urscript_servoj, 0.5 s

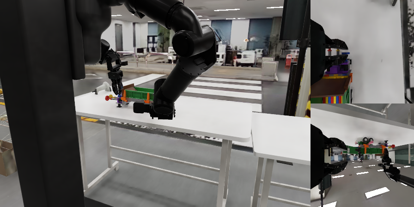R joints 24 -58 46 -106 47 23 -52, 304 -238 134, 94 35 1, 0 -2 100, 41. L joints -57 24 -57 -57 104 64 50, 530 168 73, 18 -3 -98, -9 -100 1, 20. Camera -728 -628 412, 89 37 -27, 39 -92 0
servoj([0.4198, -1.0209, 0.7943, -1.8531, 0.8142, 0.4091, -0.9132]) # right
rq_move(152) # right
servoj([-0.9932, 0.4224, -0.9885, -0.9883, 1.8078, 1.1149, 0.8737]) # left
rq_move(205) # left

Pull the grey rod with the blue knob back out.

rq_move(149) # right
servoj([-1.0154, 0.4953, -1.0066, -0.9803, 1.7481, 1.1488, 0.7618]) # left
